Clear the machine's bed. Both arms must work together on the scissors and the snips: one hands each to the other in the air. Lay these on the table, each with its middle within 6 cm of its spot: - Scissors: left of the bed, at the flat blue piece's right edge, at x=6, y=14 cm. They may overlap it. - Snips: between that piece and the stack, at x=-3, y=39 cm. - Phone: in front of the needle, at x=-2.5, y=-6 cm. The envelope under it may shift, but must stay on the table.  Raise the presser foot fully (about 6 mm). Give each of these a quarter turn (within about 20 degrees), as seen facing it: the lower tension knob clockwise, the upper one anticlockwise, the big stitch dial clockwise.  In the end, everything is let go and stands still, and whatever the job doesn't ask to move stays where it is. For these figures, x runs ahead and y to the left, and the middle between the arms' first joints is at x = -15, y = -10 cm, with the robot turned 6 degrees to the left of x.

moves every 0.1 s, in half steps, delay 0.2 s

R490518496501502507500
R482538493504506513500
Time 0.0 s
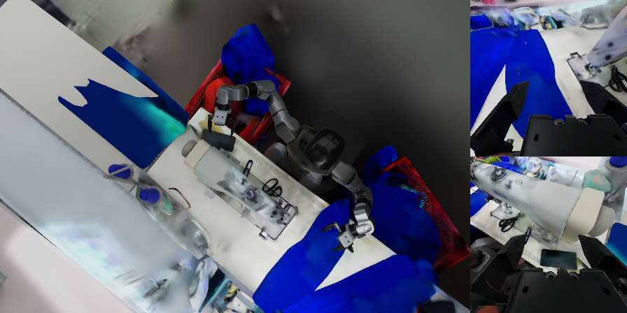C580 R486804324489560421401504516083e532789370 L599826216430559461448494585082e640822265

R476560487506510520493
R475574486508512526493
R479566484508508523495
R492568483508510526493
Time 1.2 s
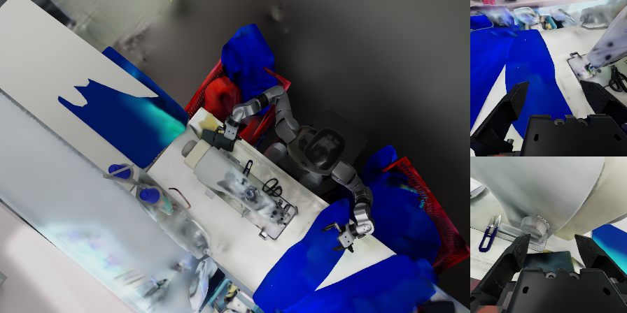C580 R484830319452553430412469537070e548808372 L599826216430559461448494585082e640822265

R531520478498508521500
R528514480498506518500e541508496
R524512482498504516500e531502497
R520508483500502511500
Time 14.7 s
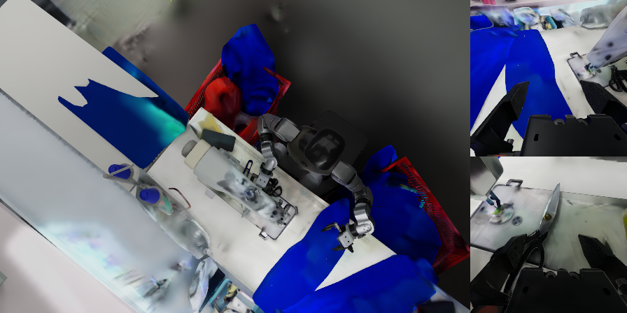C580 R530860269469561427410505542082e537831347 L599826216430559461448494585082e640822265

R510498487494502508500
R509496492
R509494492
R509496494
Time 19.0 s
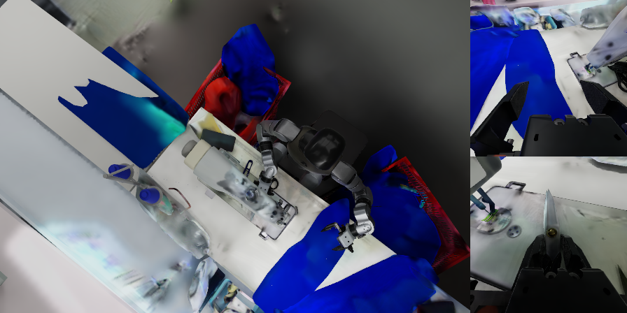C580 R529865259468555423408500538025e535833339 L599826216430559461448494585082e640822265

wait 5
R504492510503486506490
R507482518503472511490
R508472526504460513490 L483502508499516499495
R517464520501456510490 L469504517500530497495
R520460514501454507490 L455508528499542496491e511482494
R518460513503456506490 L449508536499546496493e514478494
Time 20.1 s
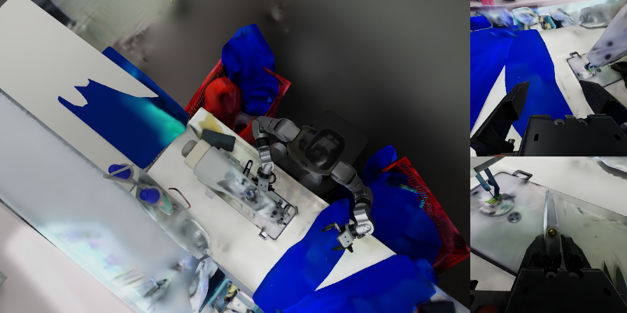C580 R529864264478557421403491521025e530828344 L598827217429560463451494587080e641821265

R520464511506456503490 L447512546500548497490
R520464511506456500490 L446514553500548500493
R523468511507456499490 L450520560500548497490
R524472510510458499490 L450522566499548496493
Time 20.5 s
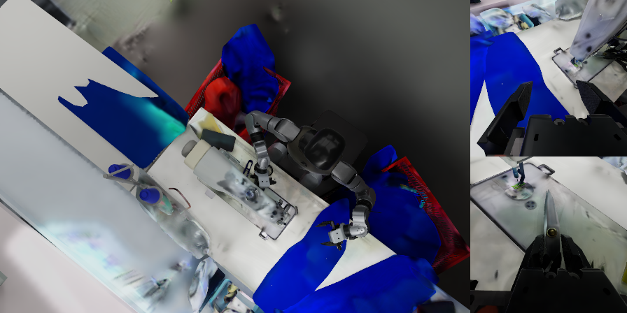C580 R532861270498563422401488493025e521820347 L590829223423562482475496597068e642819264

R525474509509460497490 L453526572500548497490e507490501
R528478509510460496490 L456526575500546497493e508490500
R521484504506472497490 L467518558501534499500
R527484502504472496490 L469518556500532500500
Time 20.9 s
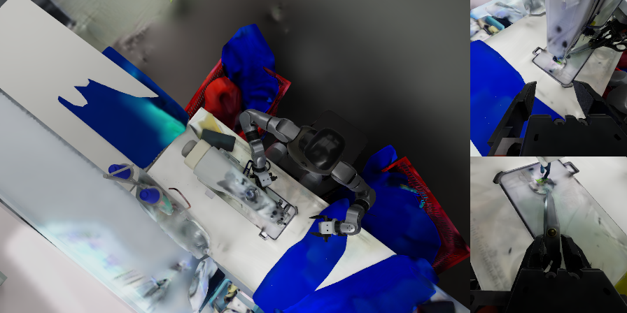C580 R535858273515569429405490470025e516813346 L583832232423564501498496600057e642819264

R533484502504468493490 L468522562500534500500
R528484500503472494490 L471520556499530499500
R534486497499474493490 L471522559497530500500
R540488495497472491490 L470526563497534500500
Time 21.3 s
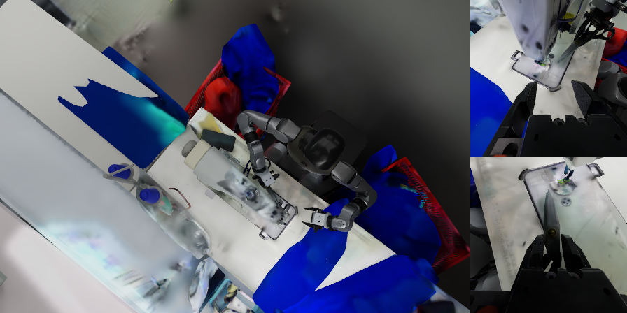C580 R541857275533572439414496450025e513810344 L577837244426565519521495598054e642818264

R535486490494474491490 L474522556499530501500e496498493
R537482486490480490490 L474522554499530501500e494498489
R535484485489484489490 L477520551500528503500
R535480482486486489490 L477516551501528504500
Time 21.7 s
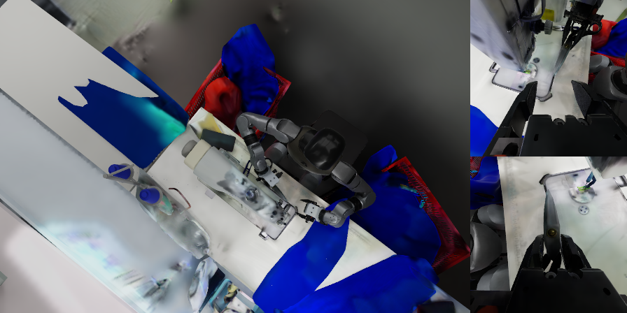C580 R548857276545571446422502437025e513811341 L573841254431565531538496592054e641819263

R524482482487490493490 L484514538500520503500
R521482482486492494490 L486510528497518503500
R523482480486492491490 L487508524497516503500
R521482482486494491490 L489506520499514504500
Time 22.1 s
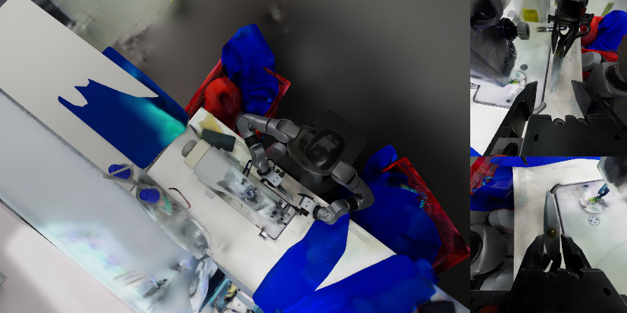C580 R553856276553567447427504432025e513813340 L570844261435565540550496587054e640819262

R517484483487496493490 L491506517500512503500
R514486486489496494490 L491504514500510503500
R513486485489496494490 L491502511499510504500
R514484486489496494490 L491502511499508504500
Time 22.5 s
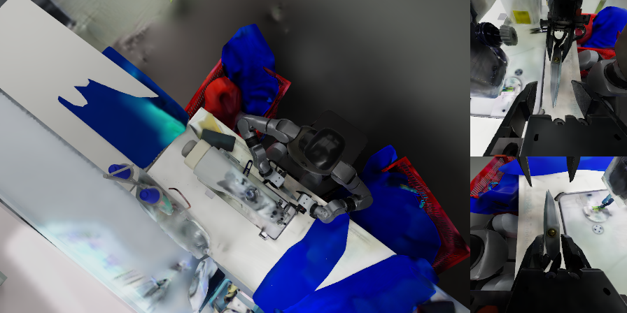C580 R557855275557562446429504429025e514814340 L568846264438564545557497582054e639820261

R514484486490496496490 L491502511499508504500
R511484486490498496490 L493500510500508503500
R507486487492498497490 L496498507
R501486487493500499490 L497498503
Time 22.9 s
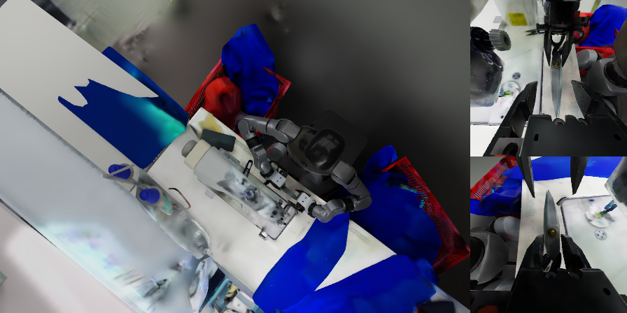C580 R560855274560559446431504428025e515816339 L567847266439564547561499579054e638821260

R500488489493500499490 L497498503
R501486490494500497490 L497498503
R500486489493500499490 L497496503
R500488492 L499496501
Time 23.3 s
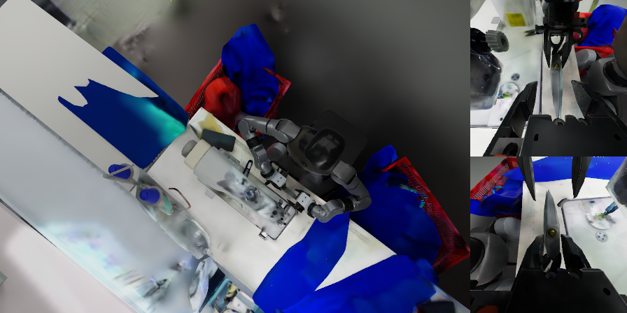C580 R560855274561558445431503427025e515816339 L567847266440564548562498579054e637821260

R500490492
R500492494
R500494497
hold
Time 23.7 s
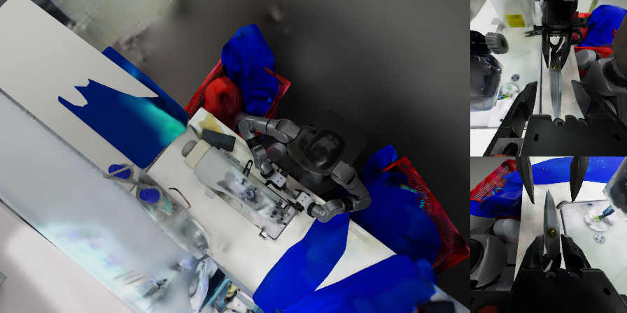C580 R560854273561557444431502427025e515816339 L567847267440563549562499578054e637821260

hold
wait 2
L491512508
L484520515
L483526520
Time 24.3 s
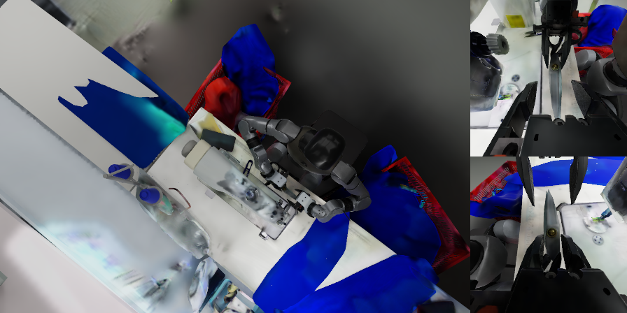C580 R560853272561556444432502427025e515816339 L567846267440563549562499578054e637821260

L491522511
L493520510499500499500
L494518508
L493516510
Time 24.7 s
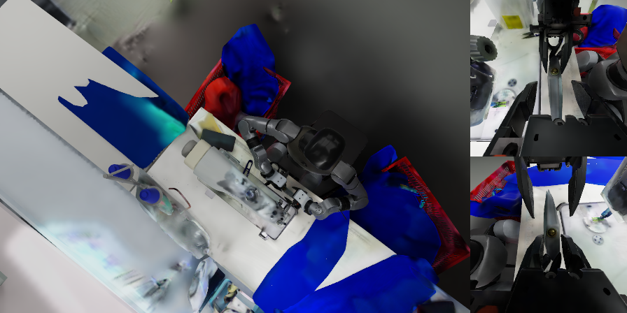C580 R560853272561556444432502427025e515816339 L564849269440563549563500578054e635823261

L493516510
L493516510
L493516510501502499500
L494514508
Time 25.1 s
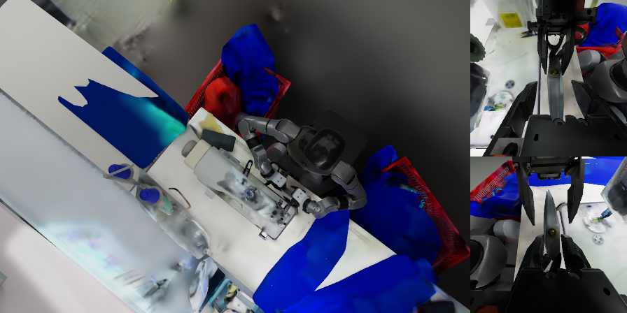C580 R560853272561556444432502427025e515816339 L563851271439563549563500578054e634824261

L496510507
L499506504
L500504503
L501504501500500500460
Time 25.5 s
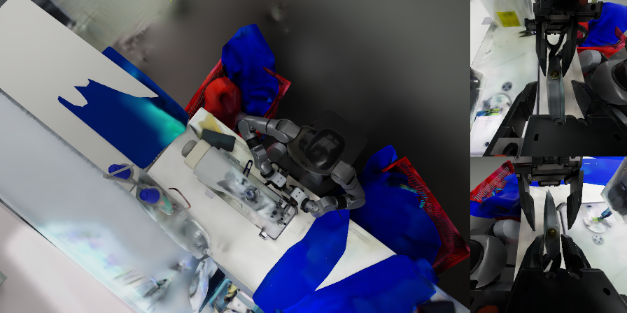C580 R560853272561556444432502427025e515816339 L562853272440563550563500577054e633825261

L501504501500500500460
L501504501499500499460
L501504501500500497474
L503504503500500497474
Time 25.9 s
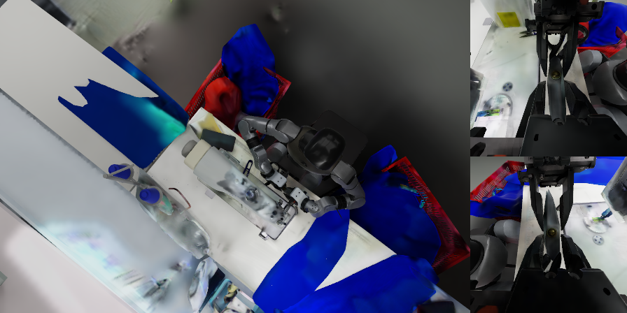C580 R560853273561556444432502427025e515816339 L561853272439562549563500577027e633825261

L503502503501500499474
hold
hold
hold
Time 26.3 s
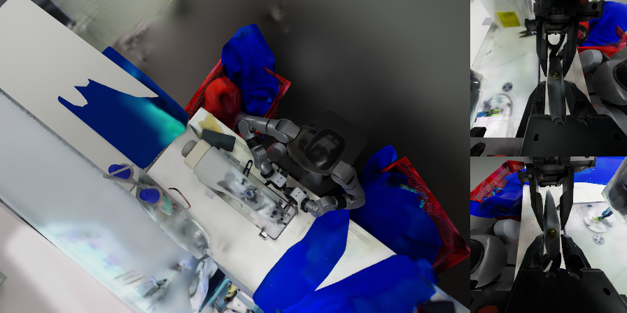C580 R560854273561556444432502427025e515816339 L561853272440563549563501577027e633825261

hold
R500500497500500500523
R500500497500500500523
R500500500500500500518
R500506506 L496496499
R500506506 L496496499
R499506504 L496496499
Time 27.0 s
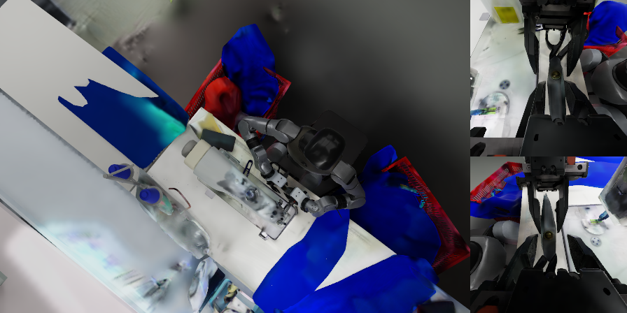C580 R560853272561555443432501427046e515816339 L562854272440564549563499578027e634825262

R500504503 L497496500
R491486506503502500500
R486466508503506500500
R473476510506520497500
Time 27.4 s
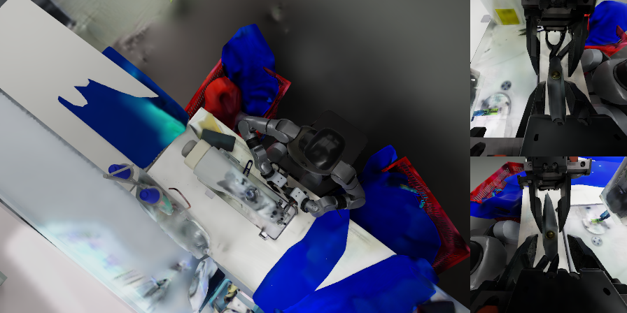C580 R560853272561555444432501427046e515816339 L562854272440563549563500578027e633825261

R466496508507534496500
R457512514507544496500 L518504487499492499490
R452510517506544500500 L538508473497484494490
R456504518500540500500 L554510458494476494490
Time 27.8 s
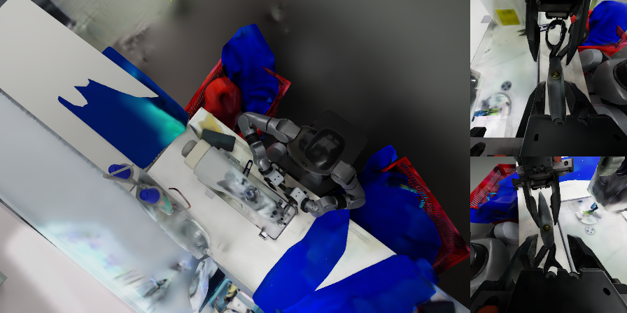C580 R555851275553558438422506438046e515812344 L562854272440563549563500578027e634825262

R460500520499534501500 L558506451493474496490
R467498518499530501500 L558504451494474497490
R467496521499530501500 L557498444494472497490
R466498525499532501500 L557496441493468496490
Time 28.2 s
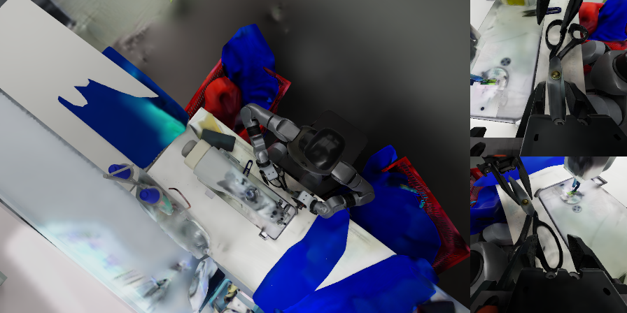C580 R547854280537561430409507459046e517808352 L572857266438568540552498585027e642820267

R467498527499530501500 L556496445493470496490
R463498531499534501500 L557494444493470496490
R457498539500538503500 L558492440493468496490
R467496527499528501500 L541492454494476497490
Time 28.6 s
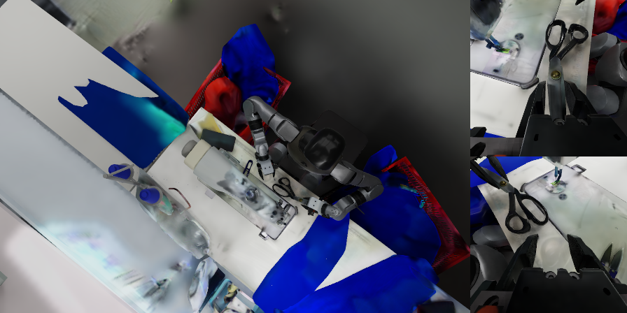C580 R541855285522563425403507477046e520803358 L583857258435571527537499593027e649815273

R466496528500528503500 L534492461496476499490
R460502539501534504500 L536492462497476500490
R454510556508542503500 L550490451497466497490
R450508552507544504500 L554488441496458499490
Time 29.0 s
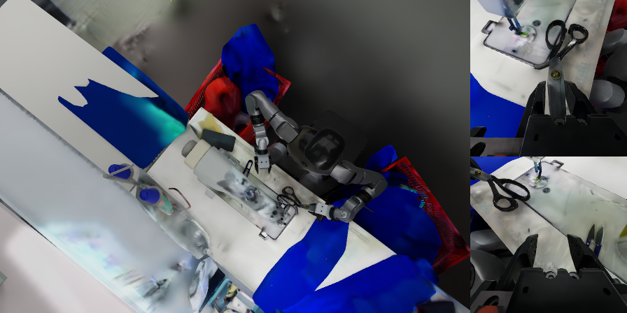C580 R535855292506564424400505496046e522796362 L590856250433573514523502597027e651812278

R450510549511544503500 L553488440496454499490
R453516549516544502500 L548490441496452501490
R459520544521540499500 L540492447497452503490
R466524542524538496500 L534496449497452506490
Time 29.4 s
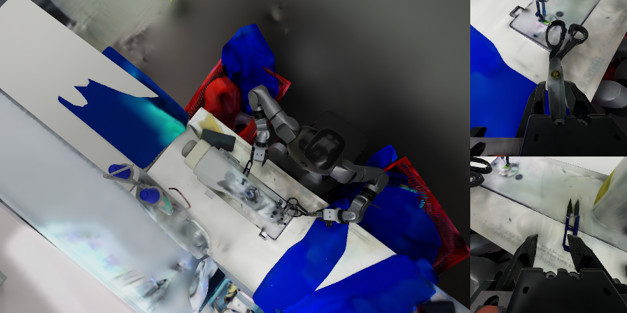C580 R527857302486569429403503522046e525791365 L598854242432573498501504600027e652812282

R481520530518524496500e506502506 L526502458500452506490
R496512518510510496500e507504507 L521508462499452507490
R503506509 L512512469500454508490
R504504507 L507516473499456510490
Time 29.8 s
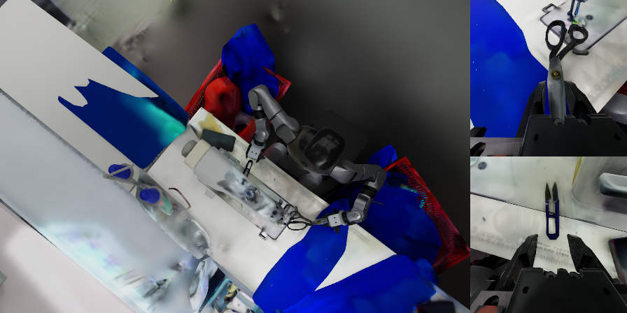C580 R521860307474576441409500541046e525790365 L602854234432570478473504596027e651814286

R503504506 L500522480500456511490
R504504504 L494530486500458511490
R504504504 L490530490500462511490
R503502506 L492528494500470508490e466534528
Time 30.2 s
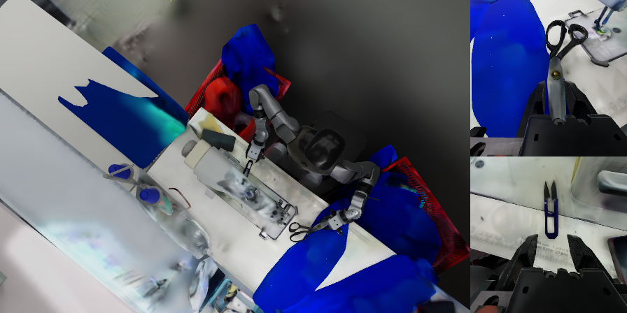C580 R521860308474576441409500541046e525790365 L602856230435565461451503587027e648819290

R503502503 L494524497500476506490
L499520499499482501490
L503518500499490499490
L501516501
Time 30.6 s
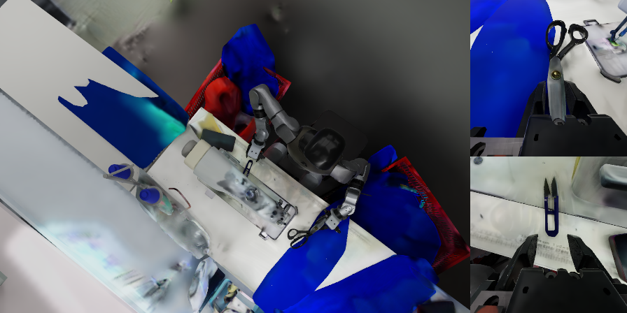C580 R522860309474577442409500541046e526790366 L599860228438559448434498575027e642826295

L503516500
L501516501500496497490
L501516501
L501512501500496500490
